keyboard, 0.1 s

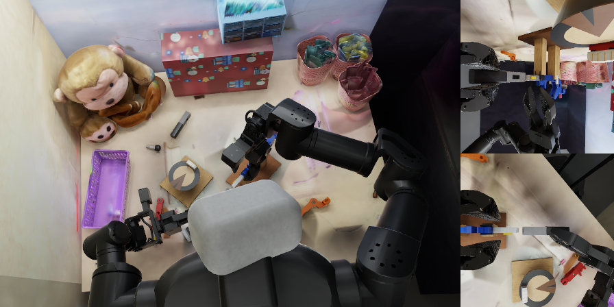R 11 1111 354, -22 94 -27, -77 0 64, 33. L -70 1148 261, 94 0 35, 0 -100 0, 22. Camera 1266, -2 93 35, 100 2 0

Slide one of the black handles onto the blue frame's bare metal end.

R> a1 f5 s1 z2 L> x22
